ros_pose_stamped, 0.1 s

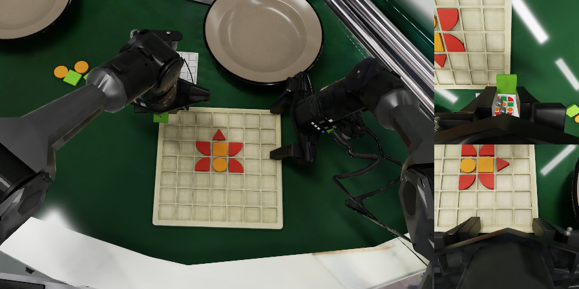R 368 -108 21, -5 51 -86, 100 10 0, 76. L 367 101 58, 17 1 -99, -11 99 -1, 24. Camera -7 -1 865, 37 0 -93, 12 -99 5
right_pose: {position: {x: 0.3684, y: -0.1078, z: 0.0208}, orientation: {x: -0.648, y: -0.714, z: -0.178, w: 0.198}}
right_gripper: {position: 0.0761}
left_pose: {position: {x: 0.3673, y: 0.1011, z: 0.0580}, orientation: {x: -0.055, y: 0.995, z: 0.002, w: 0.087}}
left_gripper: {position: 0.0238}

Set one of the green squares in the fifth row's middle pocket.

right_pose: {position: {x: 0.3598, y: -0.1107, z: 0.0051}, orientation: {x: -0.655, y: -0.711, z: -0.154, w: 0.205}}
right_gripper: {position: 0.0759}
left_pose: {position: {x: 0.3477, y: 0.0704, z: 0.0580}, orientation: {x: -0.059, y: 0.991, z: -0.004, w: 0.116}}
left_gripper: {position: 0.0112}
